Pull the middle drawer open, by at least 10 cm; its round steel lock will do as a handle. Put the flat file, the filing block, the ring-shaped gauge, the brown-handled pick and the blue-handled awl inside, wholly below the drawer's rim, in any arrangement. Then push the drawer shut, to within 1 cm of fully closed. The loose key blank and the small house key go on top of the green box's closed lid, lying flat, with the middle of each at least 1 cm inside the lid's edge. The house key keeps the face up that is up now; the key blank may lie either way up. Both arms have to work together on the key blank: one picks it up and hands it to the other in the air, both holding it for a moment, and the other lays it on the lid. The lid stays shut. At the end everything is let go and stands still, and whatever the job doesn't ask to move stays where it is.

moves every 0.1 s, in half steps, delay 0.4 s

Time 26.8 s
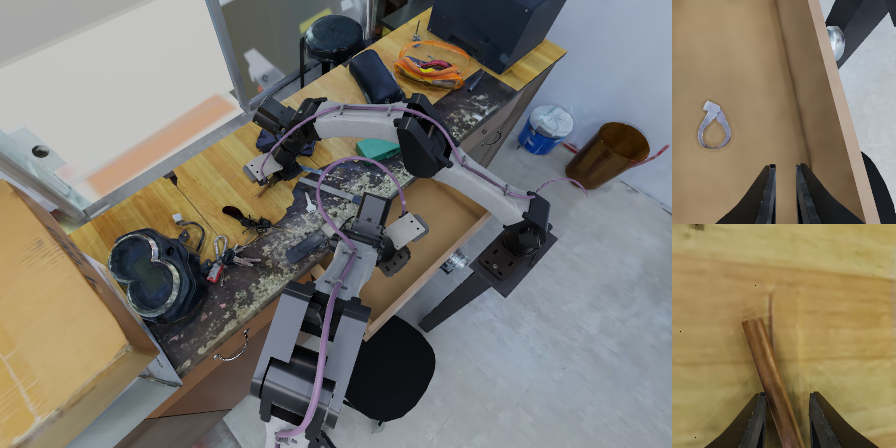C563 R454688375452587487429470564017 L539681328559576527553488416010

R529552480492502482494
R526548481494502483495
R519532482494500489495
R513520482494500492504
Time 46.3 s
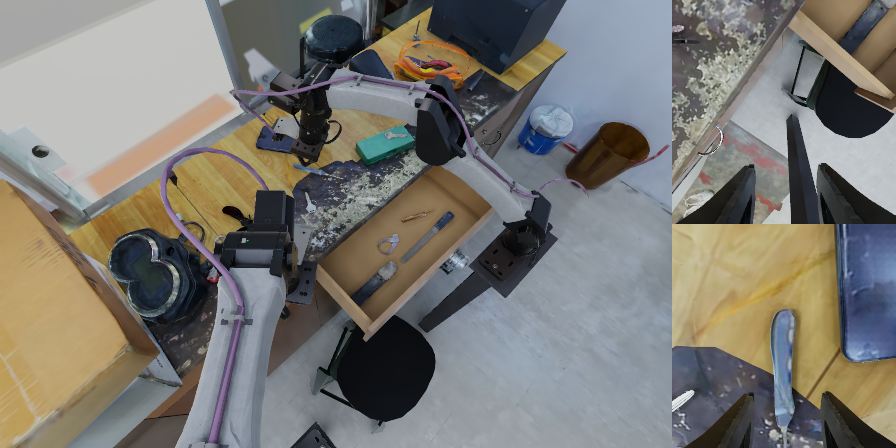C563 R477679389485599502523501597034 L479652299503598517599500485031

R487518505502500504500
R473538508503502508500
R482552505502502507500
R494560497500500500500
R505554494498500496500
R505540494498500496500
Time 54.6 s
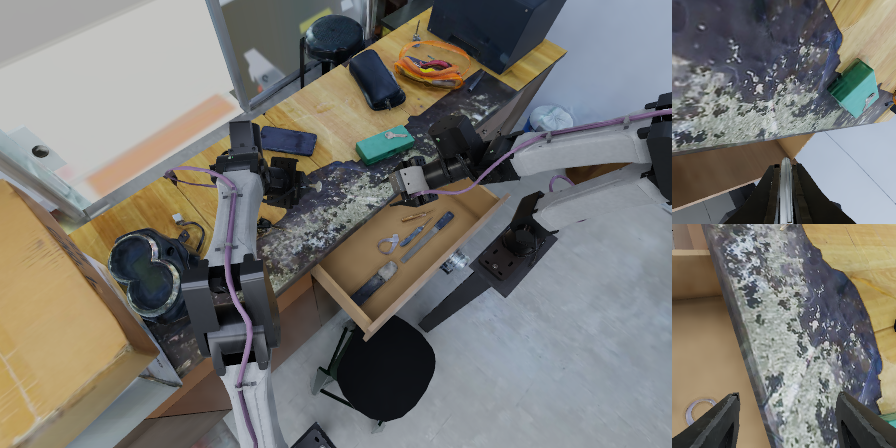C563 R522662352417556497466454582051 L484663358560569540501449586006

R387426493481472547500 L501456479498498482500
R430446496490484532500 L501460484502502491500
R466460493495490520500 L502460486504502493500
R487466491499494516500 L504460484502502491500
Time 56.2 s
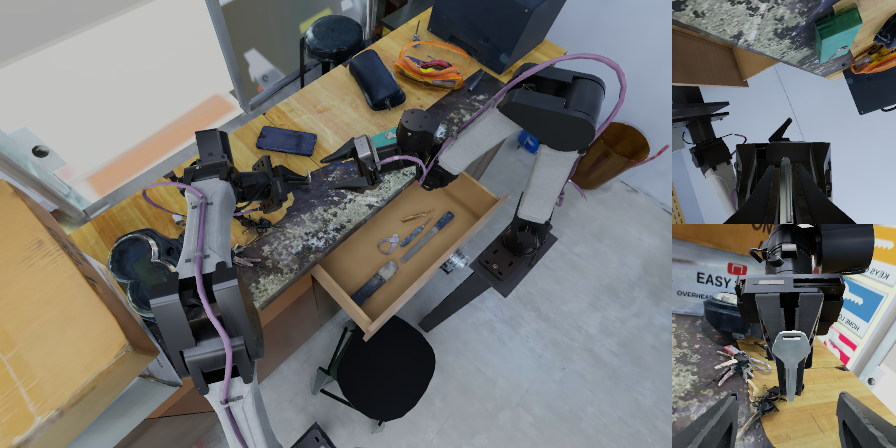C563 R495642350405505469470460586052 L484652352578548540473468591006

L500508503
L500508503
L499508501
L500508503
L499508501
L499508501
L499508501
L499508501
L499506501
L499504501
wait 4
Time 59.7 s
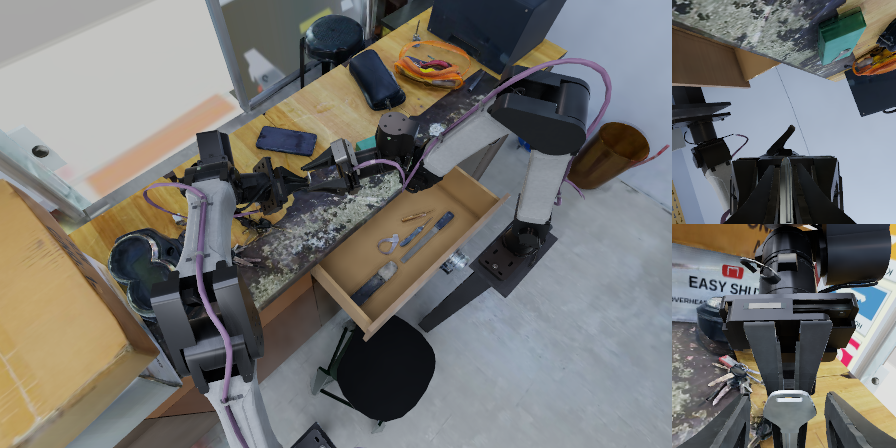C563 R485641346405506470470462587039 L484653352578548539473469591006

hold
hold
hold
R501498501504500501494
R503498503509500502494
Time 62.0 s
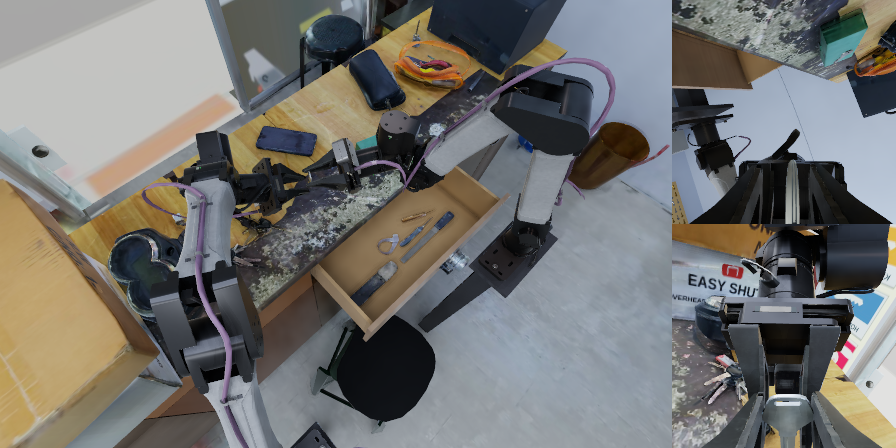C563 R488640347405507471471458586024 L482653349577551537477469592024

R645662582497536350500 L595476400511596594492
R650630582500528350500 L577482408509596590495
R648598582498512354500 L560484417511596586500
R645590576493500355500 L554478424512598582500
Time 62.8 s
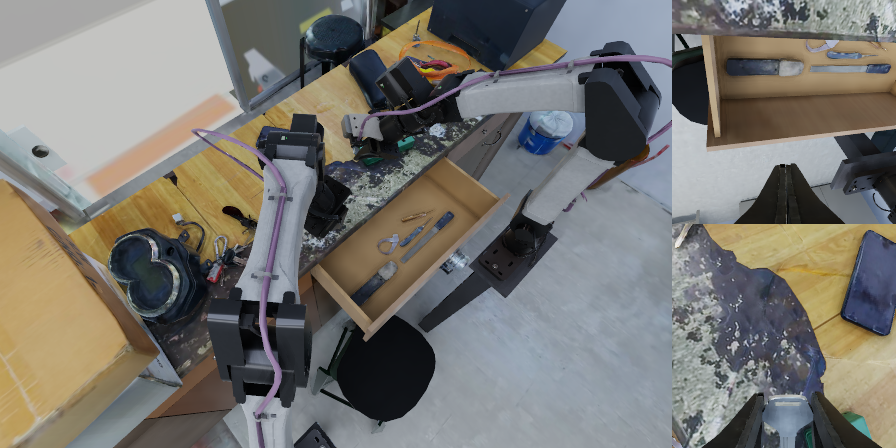C563 R511659380450587506473478594024 L503652327525597503572480566000

R538542527483492454500 L555474453516602574500
R504532517492500485500 L555476458517602576500
R506528497493502493500 L562482465520600576500
R505526494493502493500 L568490470524598574500
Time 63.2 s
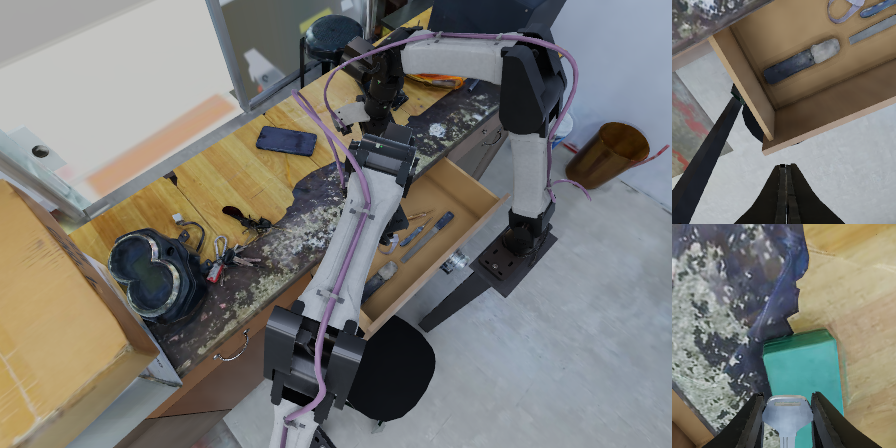C563 R518668396498600500462499593024 L519649318494600506598505519000

R508526491493502493500 L580524473530592571500
R508526491491502492500 L591554478535588565500
R510526493491502492500 L582596488531564540500
R511526491491502492500 L571624500529540513500
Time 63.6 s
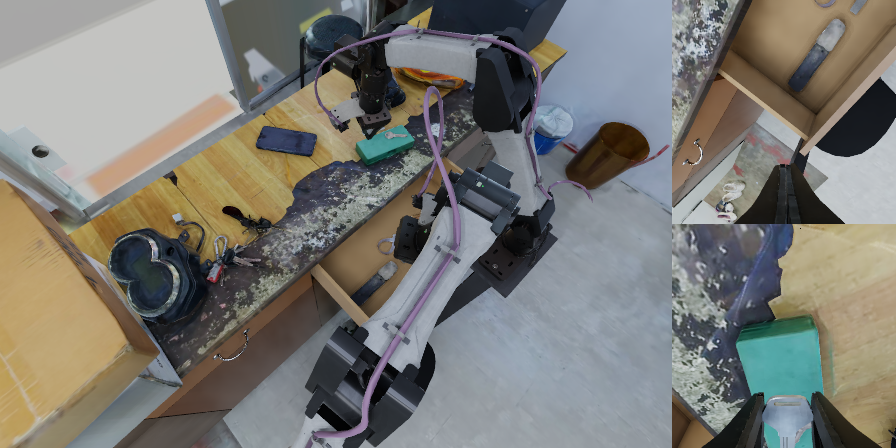C563 R518669399502600501461500592024 L535646310471592525588536469000

R512526490491502492500 L541646511521516498500
R512522490493502493500 L522660518517504494500
R508514491494502495500 L516666515513502495500
R507508493496502496500 L510668512510502498500
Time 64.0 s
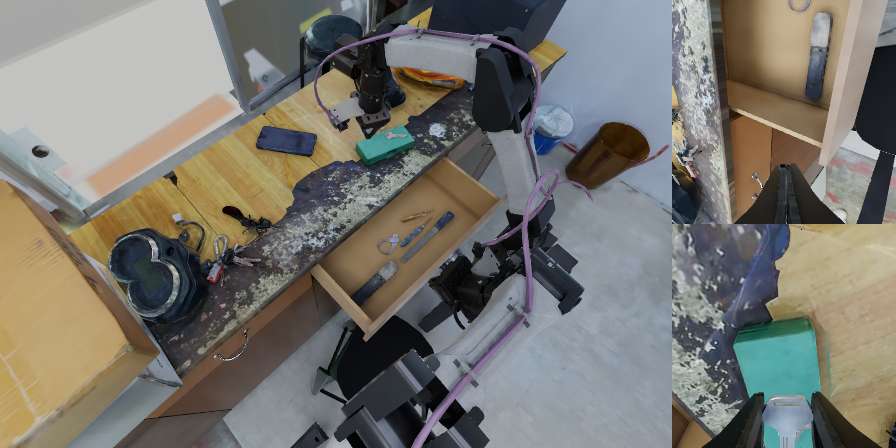C563 R517669399502600501461500592024 L549663301463582545558558442000

R505506494 L494644500505502507500
R503502497 L480620489499502513500
L481568491500502511500
L486528495503502508500
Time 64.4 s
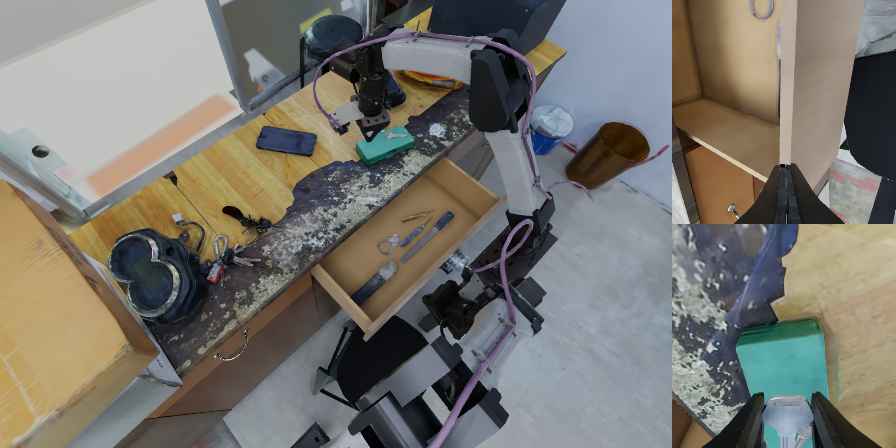C563 R518671398505600498461504592024 L549690301463581546557558443000

L494504500504502504500
L494498500504502504500
L493498499504502504500
L491498498503502506500
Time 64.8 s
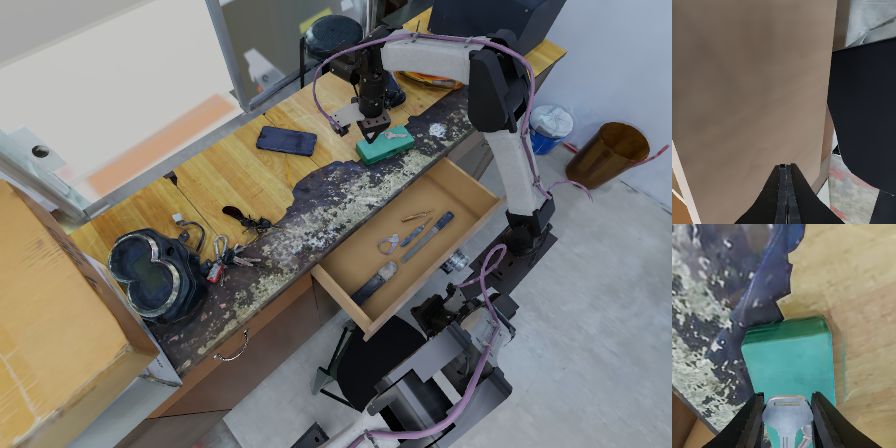C563 R519672398505600497462505592024 L547705300460581544555559441000

L491498498505502507500
L496496499504502504500
L496496499
hold
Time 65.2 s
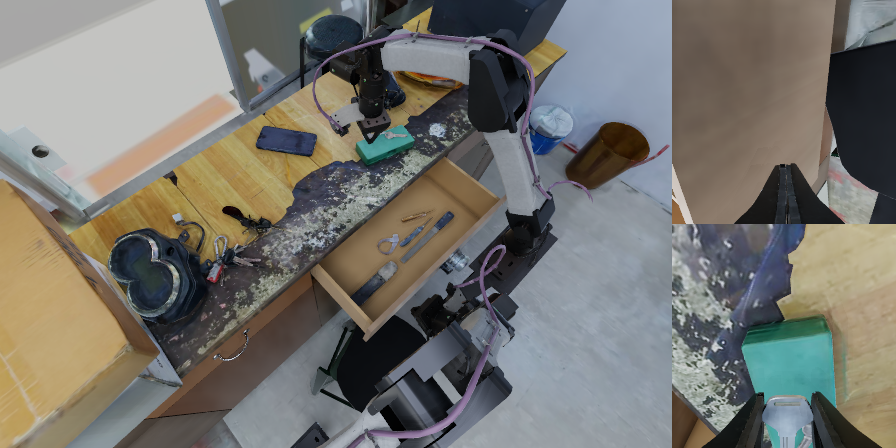C563 R519672398505600497462505592024 L547706300460581544555559441000

L501496501
L506494503
L504496501
L504496501
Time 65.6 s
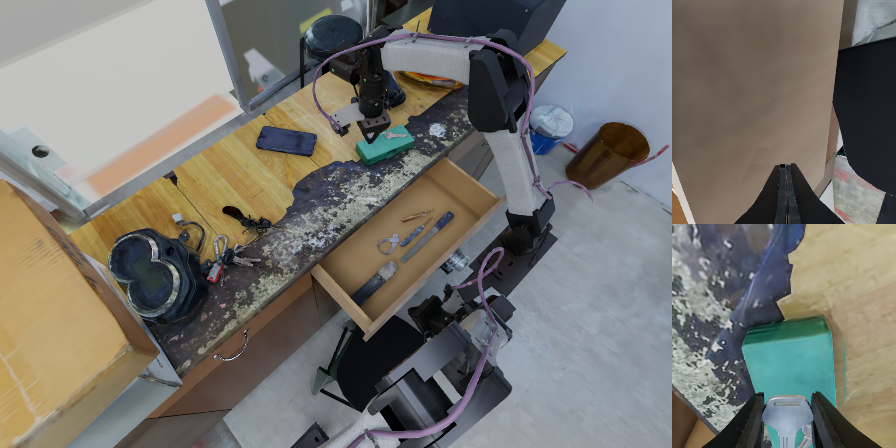C563 R519672398505600497462505592024 L545706300458579545553561442000

L504496501
L504496501
L504496501
L504496501
L504496501
L503496500
L504496501
L503496500
L503496500
L503496500
L501496501
L501496501
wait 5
R483524504502502504500 L488502527499504499500
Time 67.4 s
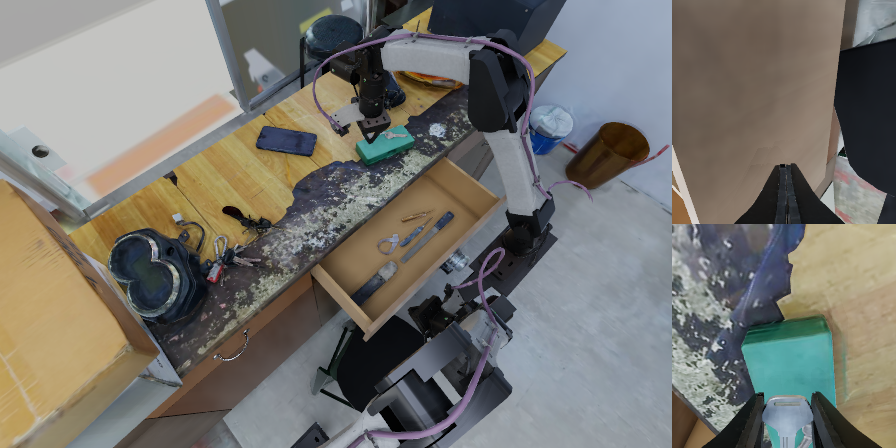C563 R519672398505600497462505592024 L545705300459579546554561442000

R466546507505506507500 L474502555497508497500
R470554503503504506500 L455502573497506497500
R484552496501500501500 L434502583
R494540492 L425506581
R494528492500498500500 L414504590
R494522492500498500514 L406504596
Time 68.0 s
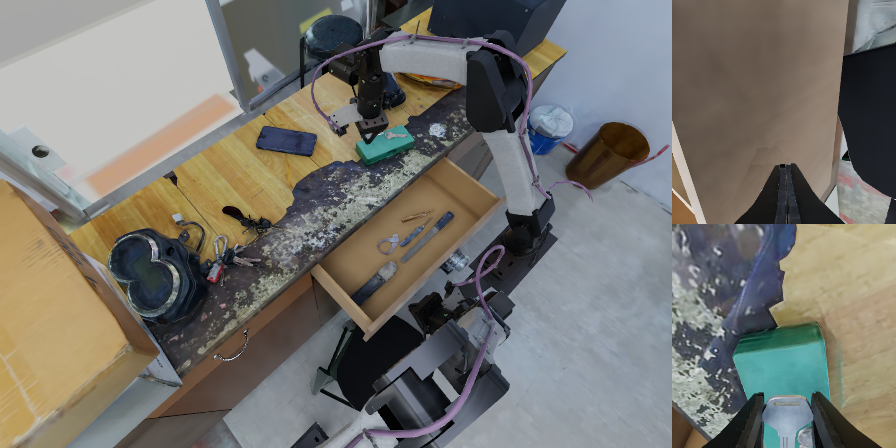C563 R517676399504600498464503593024 L544704305461579547552561441000

R495518490499498499513 L405502597504498504500
R499516486497498497509 L406502596504498504500
R501516484 L409502593506500505500
R514486473493498493505 L409502590505500507500
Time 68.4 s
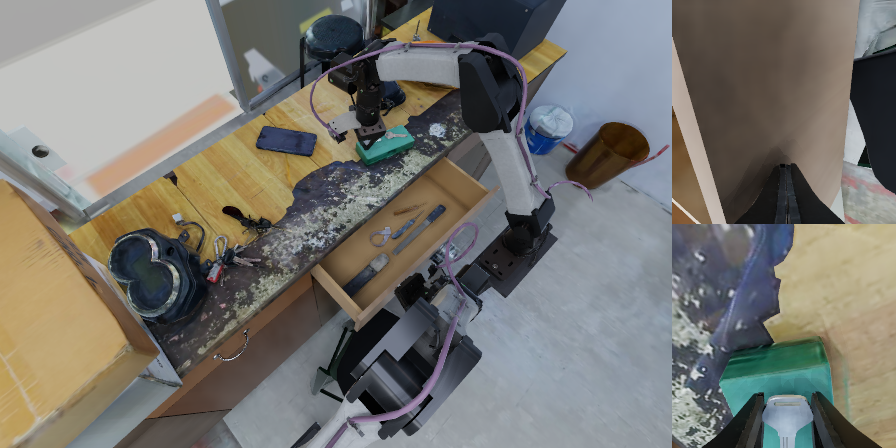C563 R517680399504600498464504593027 L535705315463582544553557437000

R525456461491498489505 L407502591506500508500
R542412446491500489512 L410502589506498508500
R546368439495500493510 L411506587507496510500
R536352446501498501505 L421512574507494510500
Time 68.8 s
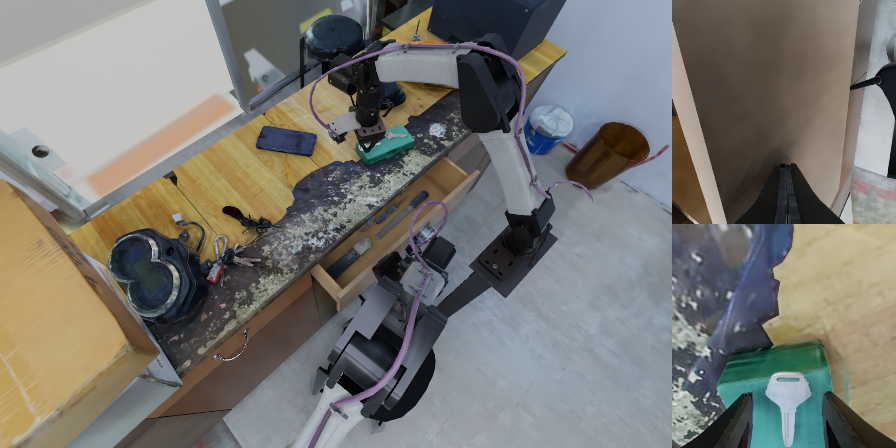C563 R517680399505600497464505593038 L524704327464582544553557437000

R524356457506498508500 L432516562506492508500
R506404476507498510500 L440518553507494507500
R494450489506498508500 L445520547505494507500
R491478492504498504500 L445520547506494505500
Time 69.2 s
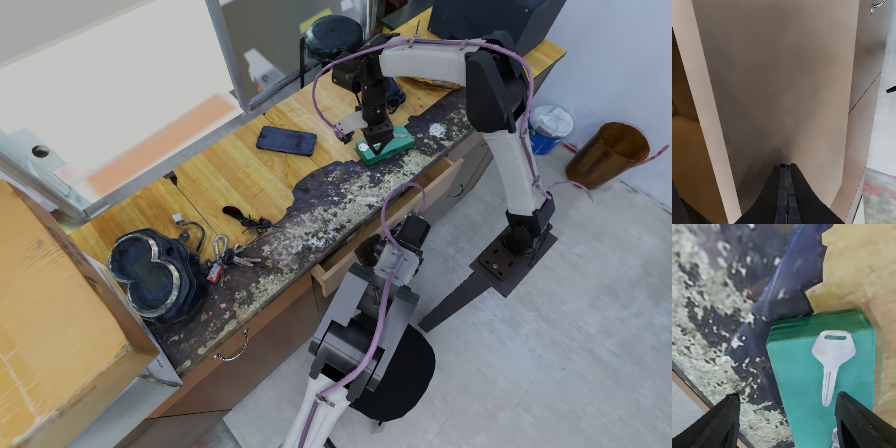C563 R524669392510599492465511593050 L514703337464582544552557437000

R491482492504498504500 L444520549506494505500
R491482492504498504500 L451520542507492504500
R493484493504498504500 L457520534506490503500
R493484493504498504500 L464520524506490503500
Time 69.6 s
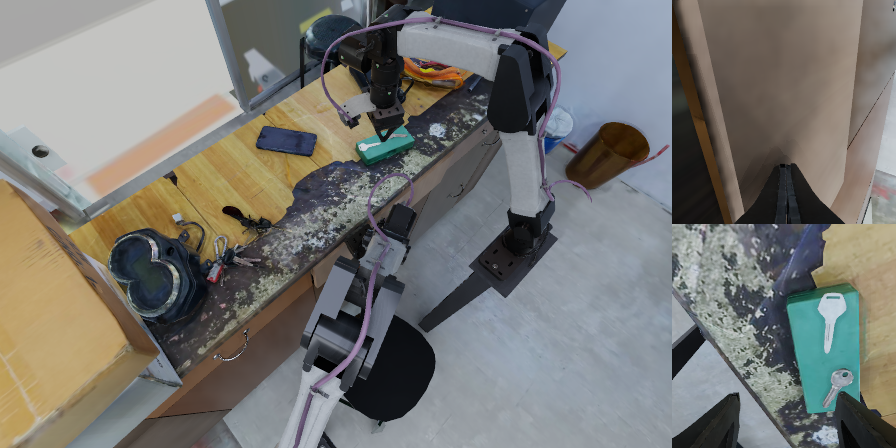C563 R524659391507600495465507593050 L510702342463582544552558437000

R493484493504498504500 L466520523507490504500
R494484495 L481512496509486502519
R496484499 L498504473509482502519
R499486501 L513480444506482505516
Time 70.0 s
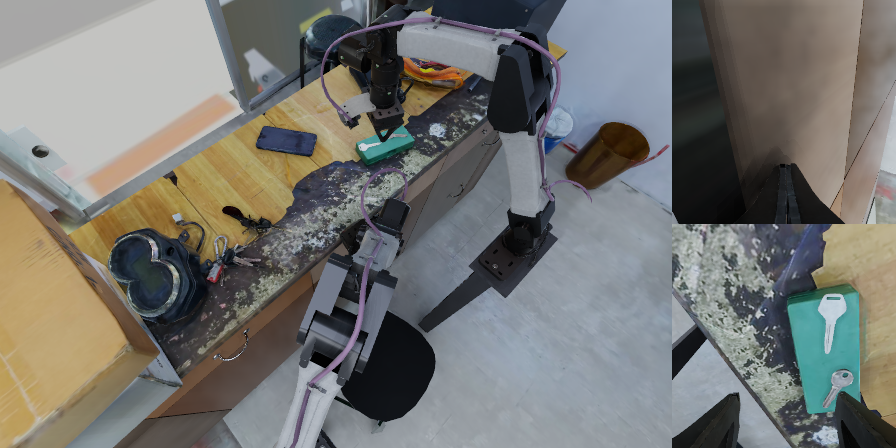C563 R524659391507600495464507593050 L508702344462582544552558437000

R499490501 L525456423505486507500
L532412407500492506520
L537380401496500504518
L533378429501502499509
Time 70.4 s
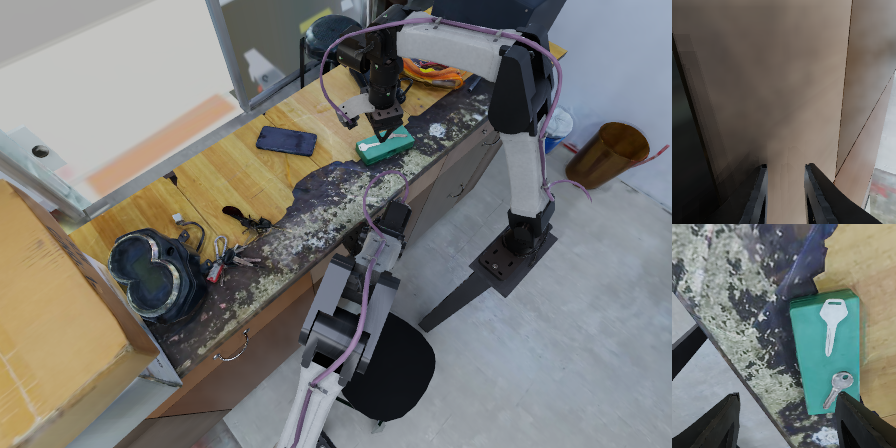C563 R523657390506600496464506593050 L507704342460581543554559440021

L524396451506502497500
L508450464
L500492467494498503500
L496514469490498505500
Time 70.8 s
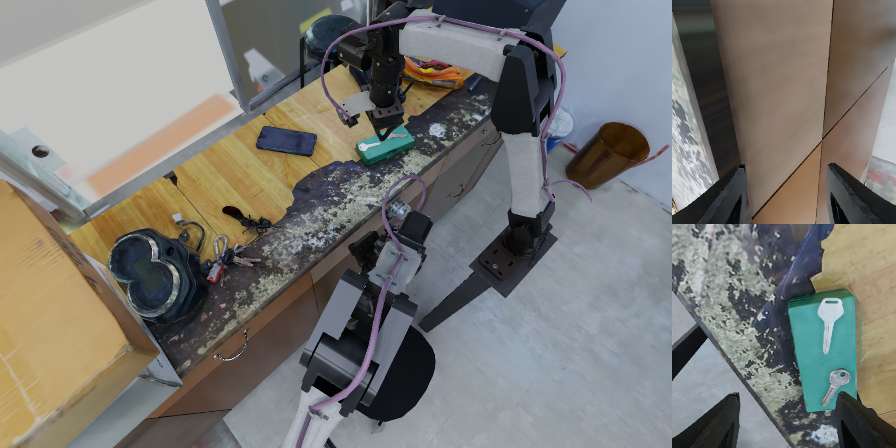C563 R523657390505600497464505593050 L515686330459579545553561441040

L499518472492498503500
L500516476493500502500
L502516477493500502500
L502512483
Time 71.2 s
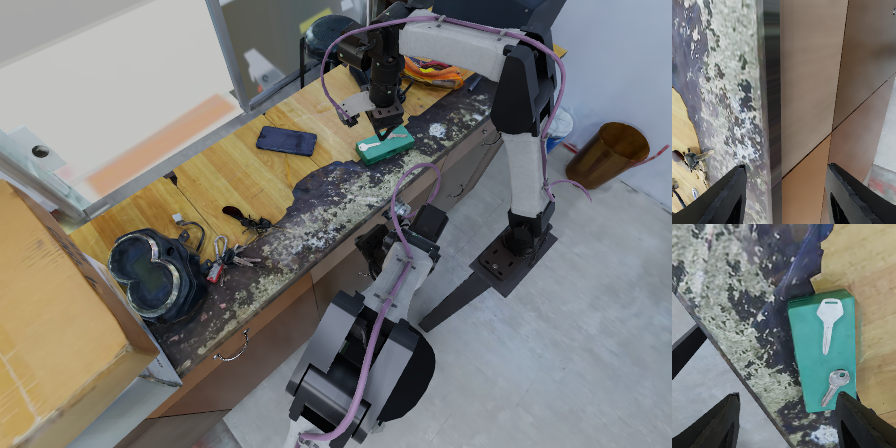C563 R523657390505600497464505593050 L515678329460578547554562443040

L502506491
L501504496
L500504497
L501504499
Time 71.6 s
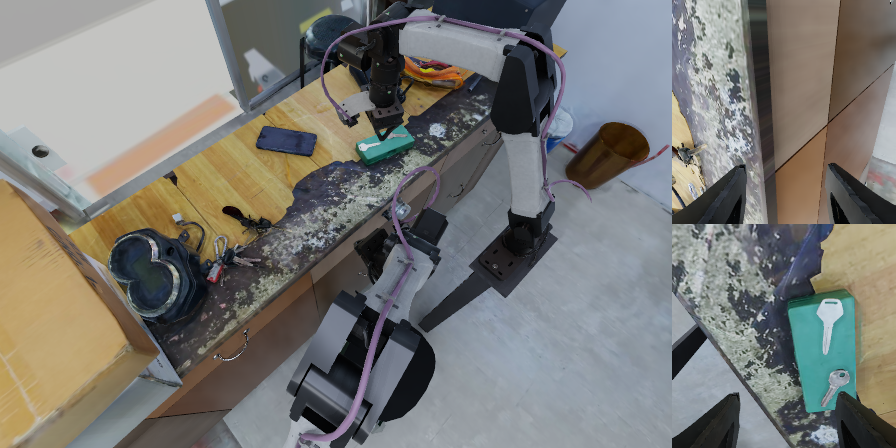C563 R523657390505600497464505593050 L515679327459579546553561442040

L501504499
hold
hold
hold
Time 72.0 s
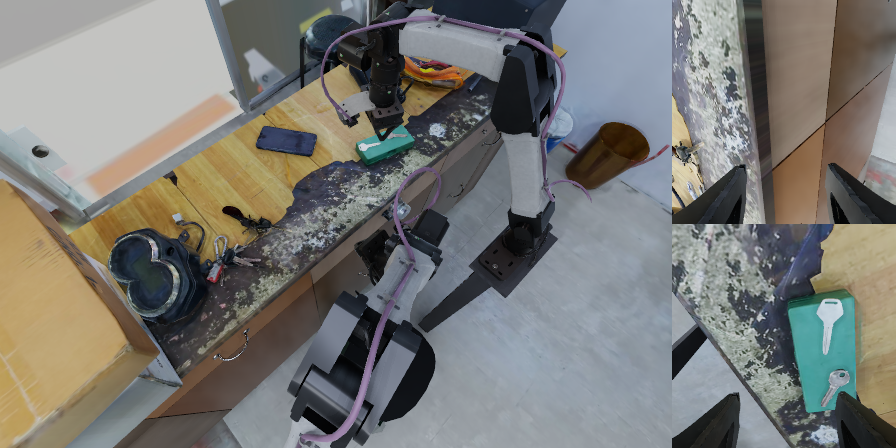C563 R523657390505600497464505593050 L515679327459579546554561442040

hold
hold
hold
hold
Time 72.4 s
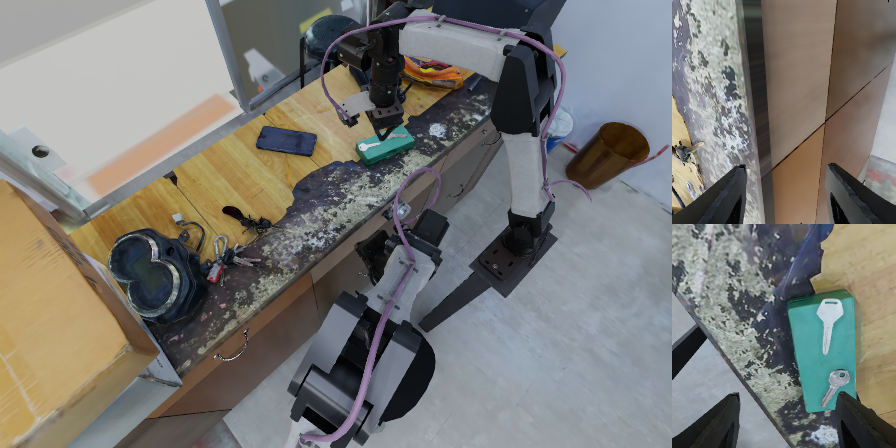C563 R523657390505600497464505593050 L515679327459579546554561442040

hold
hold
hold
hold
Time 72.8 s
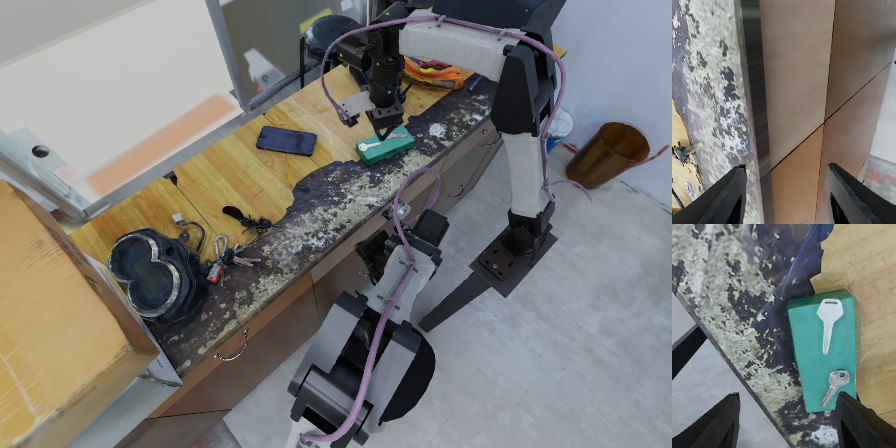C563 R523657390505600497464505593050 L515680327459579545554561442040

hold
hold
hold
hold
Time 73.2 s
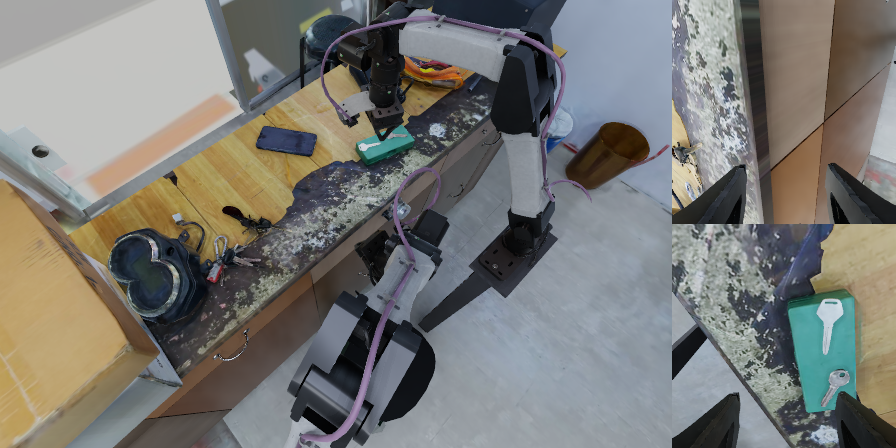C563 R523657390505600497464505593050 L515680327460579545554561442040

done
